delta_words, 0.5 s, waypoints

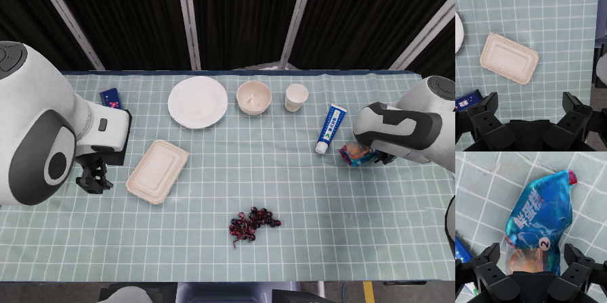R 435 817 330, -2 100 0, 41 1 -91, 85. L -242 570 190, 1 100 -1, -4 -1 -100, 85. Camera 867, 0 93 36, 100 0 0

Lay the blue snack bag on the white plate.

R right 4 down 20 near 1 tipright 1 open 1
